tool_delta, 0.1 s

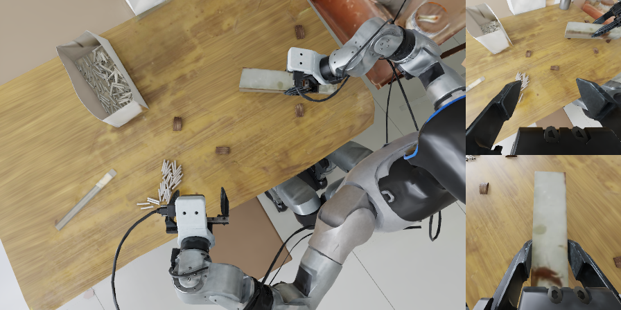R 126 685 284, -64 77 4, 7 0 100, 46. L -71 597 15, -1 60 80, 100 -2 3, 82. Camera 742, -1 99 15, 100 1 0

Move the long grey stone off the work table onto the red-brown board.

R501524470500508498454
